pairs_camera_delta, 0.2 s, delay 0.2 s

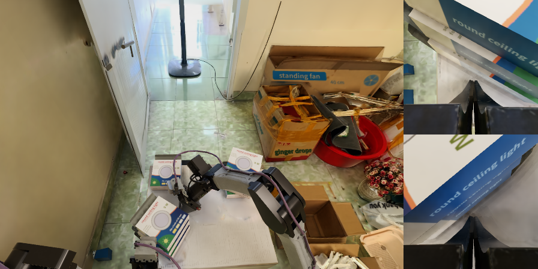R -83 300 807, -76 65 7, -38 -53 76, 0. L -168 405 716, -1 -34 94, 100 2 2, 0. Camera 835, 2 -66 -75

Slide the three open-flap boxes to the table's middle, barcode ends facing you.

R: position x=-3 y=+11 z=+0 rotation rx=-0.9 ry=+0.8 rz=+0.0 | L: position x=+6 y=-3 z=+7 rotation rx=+0.1 ry=+0.2 rz=-0.9
